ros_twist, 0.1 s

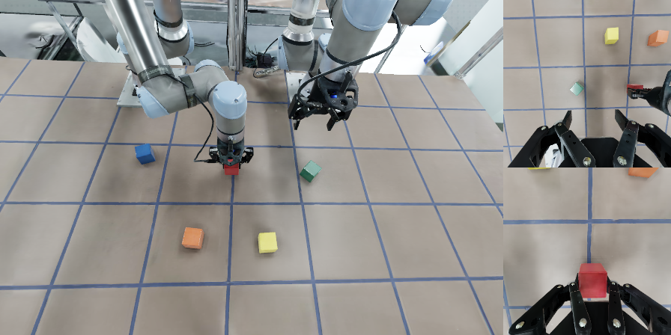R 428 -6 48, 0 -1 -100, 1 -100 1, 50. L 427 215 254, 0 0 -100, 1 -100 0, 87. Camera 814 18 707, -50 6 -87, 2 100 6

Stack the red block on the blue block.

right_twist: {linear: {x: -0.017, y: -0.121, z: 0.137}, angular: {x: 0.00, y: 0.00, z: 0.00}}
right_gripper: {position: 0.038}
left_twist: {linear: {x: 0.000, y: 0.000, z: 0.000}, angular: {x: 0.00, y: 0.00, z: 0.00}}
left_gripper: {position: 0.087}
